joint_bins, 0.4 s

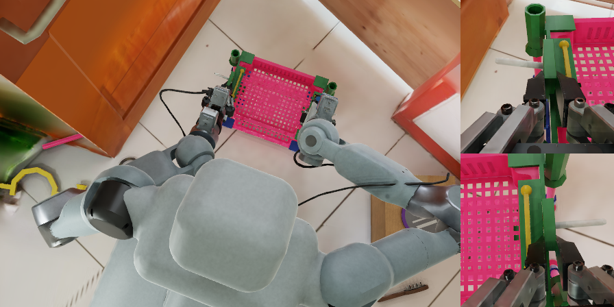R joints -7 49 -66 110 115 -6 68, 425 -99 222, 42 1 -91, 3 -100 0, 10. L joints 81 -59 3 -112 -35 15 -41, 418 164 222, 83 2 -55, 2 -100 0, 10. Camera 1 -3 1792, 15 6 -99, 37 -93 0

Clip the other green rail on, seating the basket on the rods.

127 129 128 127 127 129 127 0 128 128 128 130 129 127 129 0
